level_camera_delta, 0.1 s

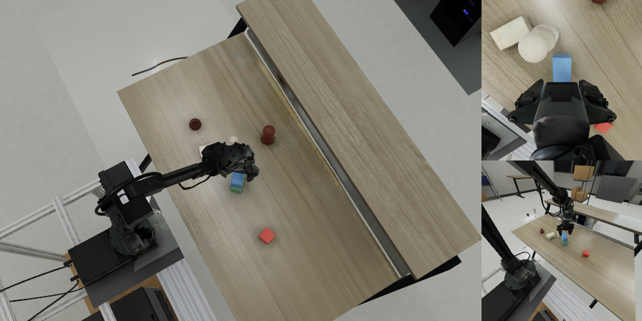R -2 1018 278, 0 100 0, 99 1 -16, 49. Camera 1105, 1 96 29, 100 -1 0

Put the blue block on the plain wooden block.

R499506497499502501501
